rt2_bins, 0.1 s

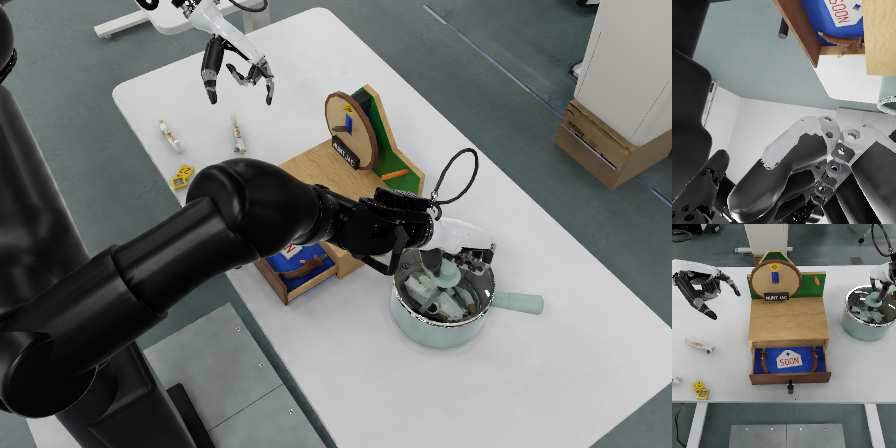R 554 -262 132, 1 26 -97, 100 -1 0, 30, tips -67 131 180, -67 177 195, -65 125 143, -84 131 130, -103 137 119. L 409 143 257, -45 -76 -48, 89 -39 -22, 83, tips 36 92 194, 36 203 204, 45 124 154, 66 127 145, 87 134 139. Camera 105 -620 998, 32 50 -81, 84 -55 0

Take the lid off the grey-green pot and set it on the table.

0 128 127 129 128 128 127 255 128 128 128 128 128 128 128 128 128 128 128 128 128 128 128 128 128 128 128 128 128 16 128 128 128 128 128 128 128 128 128 128 128 128 128 128 128
